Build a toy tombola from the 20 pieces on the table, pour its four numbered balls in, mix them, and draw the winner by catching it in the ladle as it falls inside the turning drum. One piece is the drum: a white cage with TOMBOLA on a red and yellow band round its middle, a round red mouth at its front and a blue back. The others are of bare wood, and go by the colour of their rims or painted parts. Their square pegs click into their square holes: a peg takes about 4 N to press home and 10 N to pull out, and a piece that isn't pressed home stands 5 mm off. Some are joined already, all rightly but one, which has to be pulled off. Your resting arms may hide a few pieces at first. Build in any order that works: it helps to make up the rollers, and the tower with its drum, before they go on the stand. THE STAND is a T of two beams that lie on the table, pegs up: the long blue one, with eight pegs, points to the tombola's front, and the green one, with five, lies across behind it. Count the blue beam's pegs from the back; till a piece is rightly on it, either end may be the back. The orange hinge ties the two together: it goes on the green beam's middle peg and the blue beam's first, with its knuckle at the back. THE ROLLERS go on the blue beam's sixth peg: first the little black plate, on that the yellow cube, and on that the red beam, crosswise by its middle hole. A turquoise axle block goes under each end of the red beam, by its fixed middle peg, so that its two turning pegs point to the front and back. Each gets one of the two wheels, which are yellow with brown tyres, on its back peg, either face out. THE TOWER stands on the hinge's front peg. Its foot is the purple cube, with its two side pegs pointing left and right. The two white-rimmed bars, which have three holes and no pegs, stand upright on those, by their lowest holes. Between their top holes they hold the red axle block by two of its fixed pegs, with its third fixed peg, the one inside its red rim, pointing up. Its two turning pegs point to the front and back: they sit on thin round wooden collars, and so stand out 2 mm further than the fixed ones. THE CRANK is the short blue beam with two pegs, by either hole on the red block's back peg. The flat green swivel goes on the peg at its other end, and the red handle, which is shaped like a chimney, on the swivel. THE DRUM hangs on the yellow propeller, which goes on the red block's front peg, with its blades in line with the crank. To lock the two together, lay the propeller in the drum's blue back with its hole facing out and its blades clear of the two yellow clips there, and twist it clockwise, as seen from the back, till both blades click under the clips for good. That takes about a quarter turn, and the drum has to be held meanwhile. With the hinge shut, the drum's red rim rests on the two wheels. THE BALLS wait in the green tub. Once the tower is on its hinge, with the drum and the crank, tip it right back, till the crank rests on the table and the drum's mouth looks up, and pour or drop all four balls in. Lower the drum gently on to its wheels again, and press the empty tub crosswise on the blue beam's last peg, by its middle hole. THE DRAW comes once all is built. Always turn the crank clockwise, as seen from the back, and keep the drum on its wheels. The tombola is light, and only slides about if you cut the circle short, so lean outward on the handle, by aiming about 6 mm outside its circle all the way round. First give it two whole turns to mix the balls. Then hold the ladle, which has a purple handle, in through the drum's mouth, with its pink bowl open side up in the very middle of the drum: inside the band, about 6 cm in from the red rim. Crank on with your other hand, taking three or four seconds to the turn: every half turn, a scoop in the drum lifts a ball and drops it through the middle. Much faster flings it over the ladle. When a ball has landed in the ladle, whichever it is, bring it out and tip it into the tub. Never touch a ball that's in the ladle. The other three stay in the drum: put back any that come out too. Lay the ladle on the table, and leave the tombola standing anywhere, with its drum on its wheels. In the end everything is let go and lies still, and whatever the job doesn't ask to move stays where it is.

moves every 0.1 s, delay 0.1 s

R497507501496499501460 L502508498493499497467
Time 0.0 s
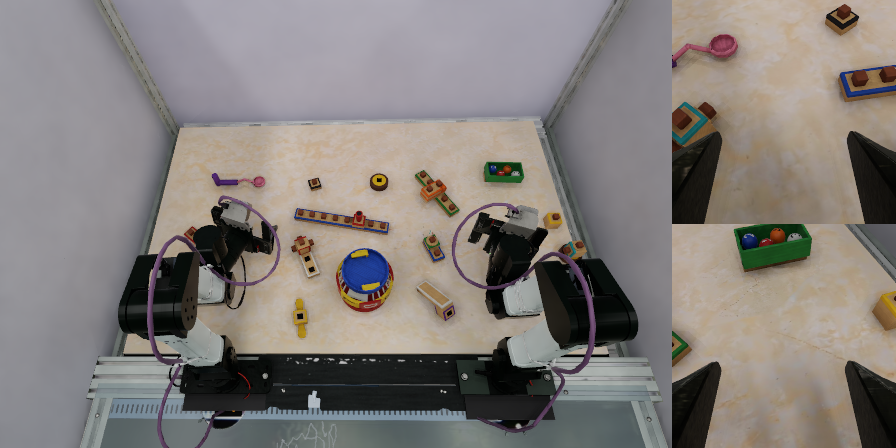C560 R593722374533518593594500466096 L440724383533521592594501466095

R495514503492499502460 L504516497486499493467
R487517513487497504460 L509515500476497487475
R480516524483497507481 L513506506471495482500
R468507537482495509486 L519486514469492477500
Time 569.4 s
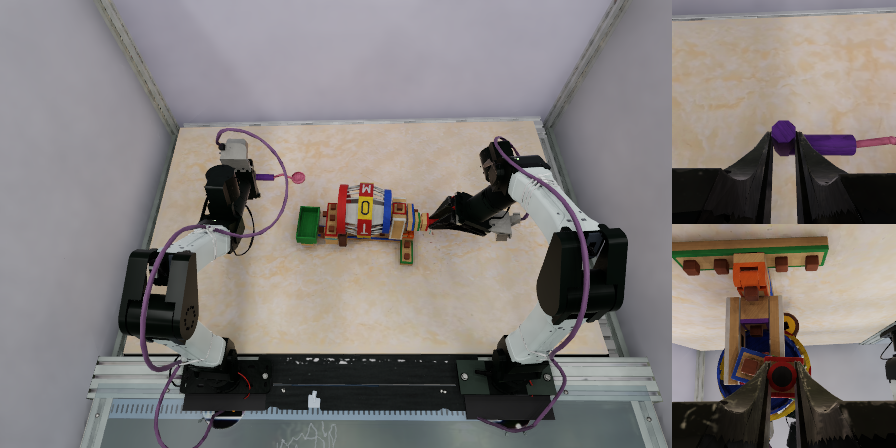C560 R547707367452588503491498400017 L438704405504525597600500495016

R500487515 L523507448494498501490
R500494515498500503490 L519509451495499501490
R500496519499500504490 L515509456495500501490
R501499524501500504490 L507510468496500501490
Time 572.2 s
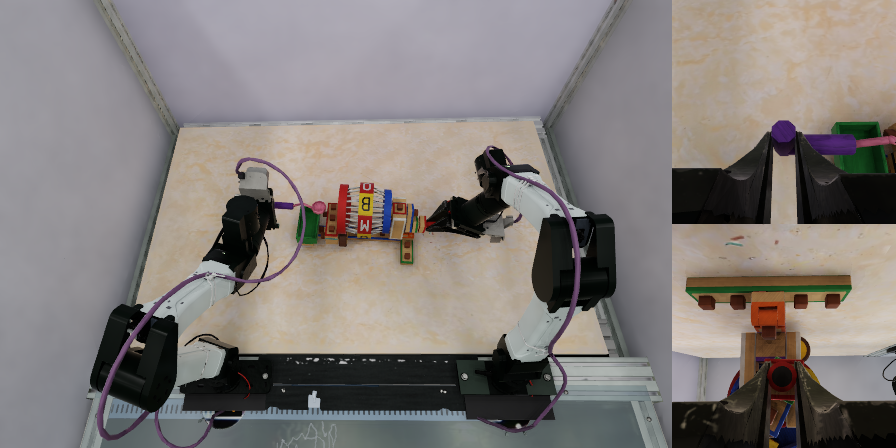C560 R547719371452588504491500400017 L450703384508528596600500492016

R498494493500501503490
R498494493500501503490
R498494493499501503490
R497494494
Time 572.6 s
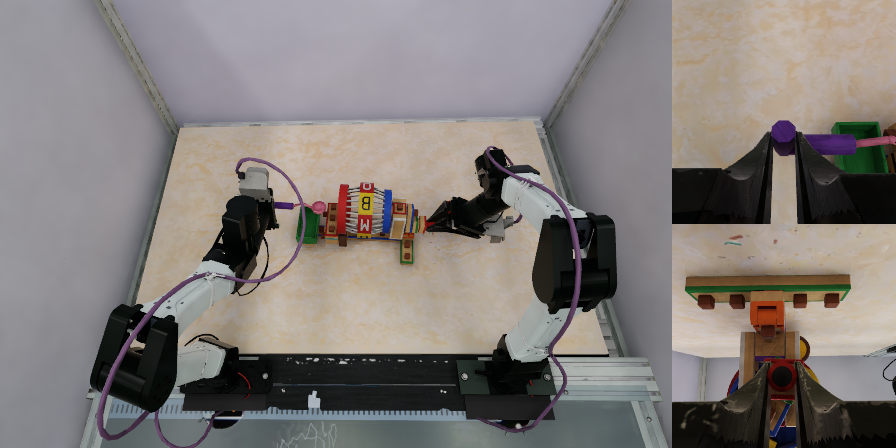C560 R547719370452588505491500400017 L450703384508528596600500492016

R497496496
R497497497
R497497498
R497498498
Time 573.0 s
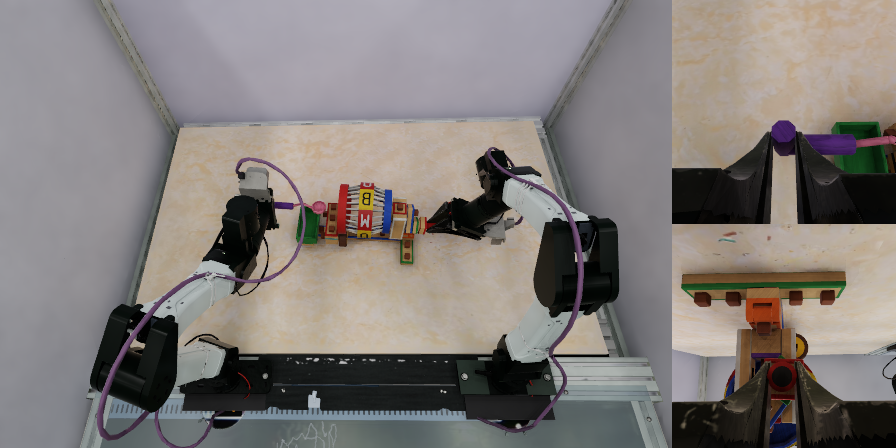C560 R547718369452588505490500400017 L450703384508528596600500492016

R497498499
R498498499
R498498500
R498498500
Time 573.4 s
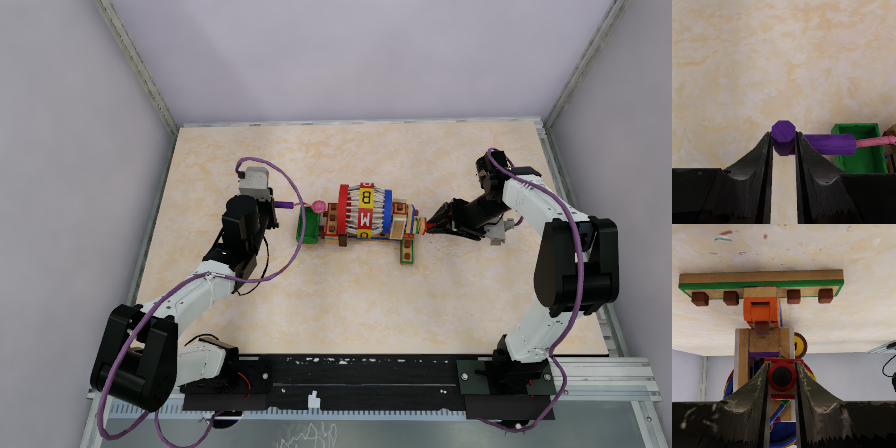C560 R547718369452587504490499401017 L450703385508528596600500492016

R498498500
R498499500
R499499501
hold
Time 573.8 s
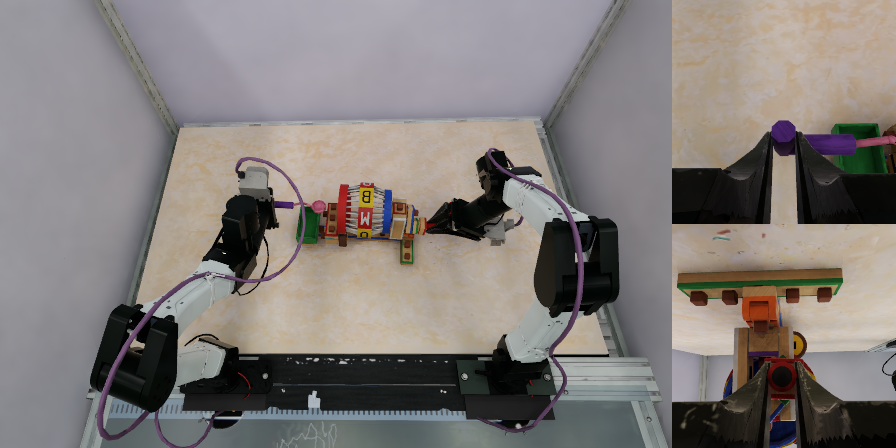C560 R547718368451587504490499401017 L450703385508528596600500492016

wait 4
R500502498501497500490
R500504495501495500490
R500498489499496500490
R500493483497497500490
R500486483497498499490
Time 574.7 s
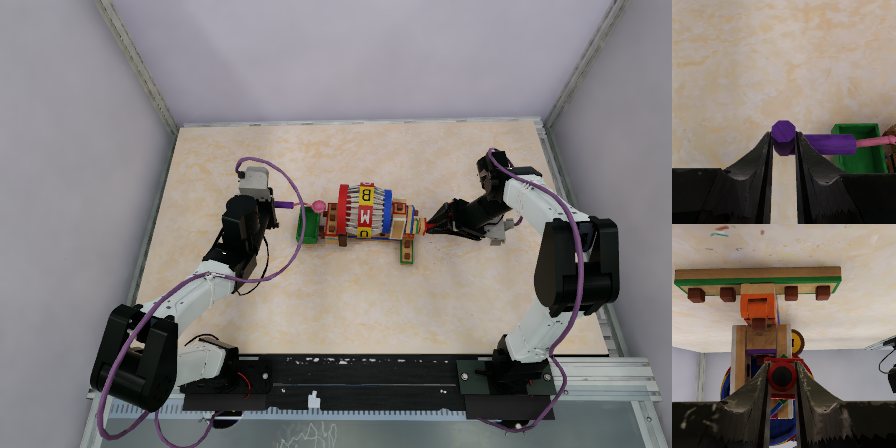C560 R547717368450586504491499400017 L450703385508528596600500492016

R500480482497498499490
R501479487497498499490
R501478492498498498490
R501479499498498498490
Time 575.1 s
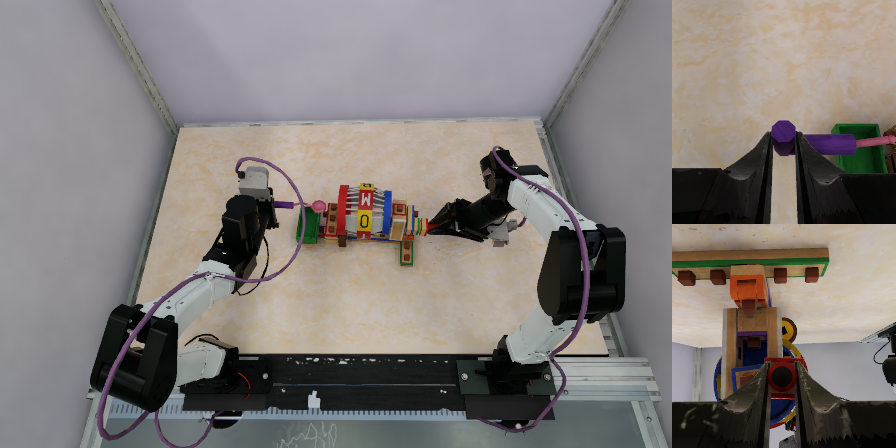C560 R547712365449586502491498400017 L450703385508528596600500492016

R502479503
R502481509
R503484512500498498490
R503491516
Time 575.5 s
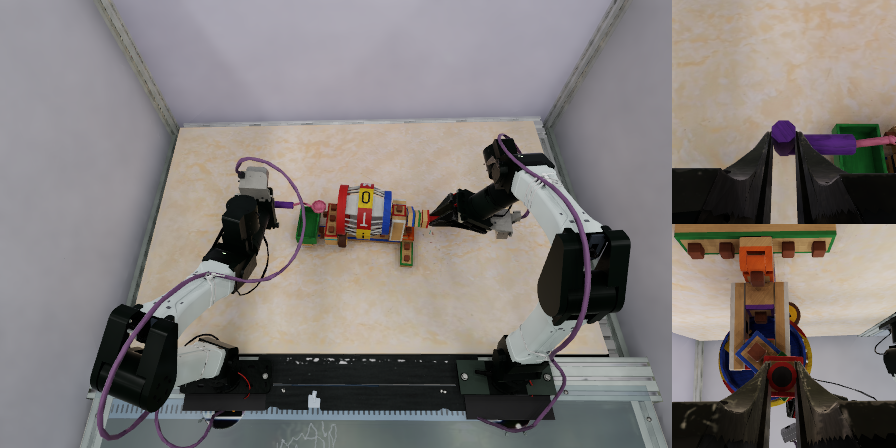C560 R547705367449586503492499400017 L450703385508528596600500492016

R503496519
R503500523500498498490
R503501526502499498490
R504505527503499498490
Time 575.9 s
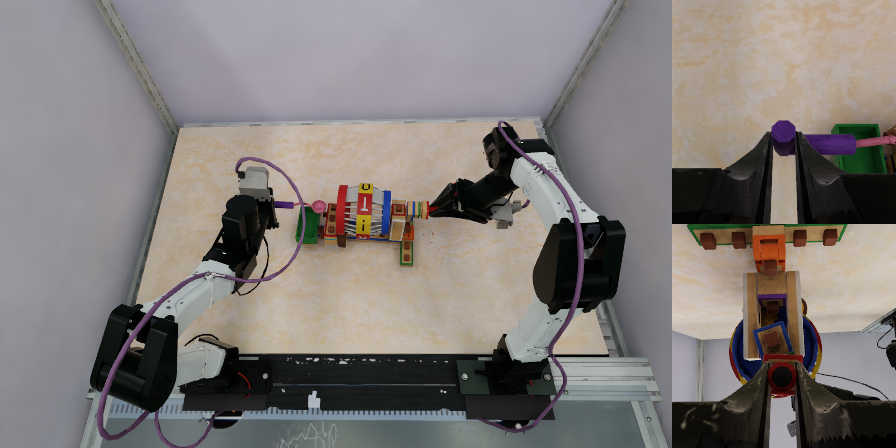C560 R547702371449586501493497400017 L450703385508528596600500492016

R503508529503499498490
R503513529503499498490
R503517528503500498490
R504522526503501498490
